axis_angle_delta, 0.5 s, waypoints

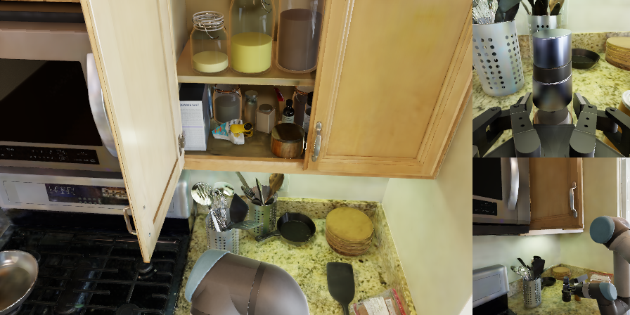R 609 7 111, 93 -14 -34, -15 -99 0, 52. Camera -117 -5 1166, 80 7 -60, 8 -100 0

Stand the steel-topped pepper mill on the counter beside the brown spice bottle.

position: -1.7 0.2 -3.2; rotation: 0.03 0.13 -0.99 1.1; gripper: 1.2
